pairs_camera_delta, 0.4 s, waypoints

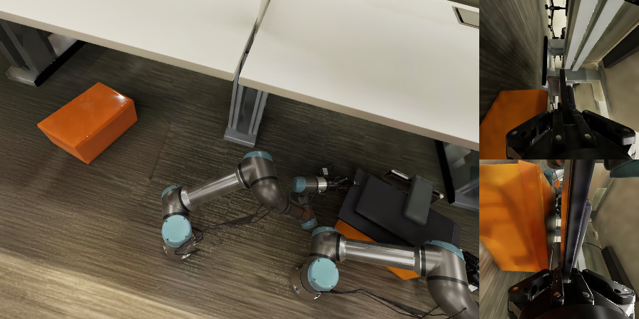R 973 402 1187, -38 -80 46, 12 -54 -83, 16. L 584 127 1303, 99 2 12, 11 -54 -83, 17. Camera 1289, 12 -54 -83

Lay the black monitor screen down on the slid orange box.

R: position x=-2 y=+7 z=+9 rotation rx=+0.0 ry=-0.1 rz=+0.0 grip=-16 | L: position x=-1 y=+6 z=+8 rotation rx=+0.0 ry=+0.1 rz=-0.2 grip=-17
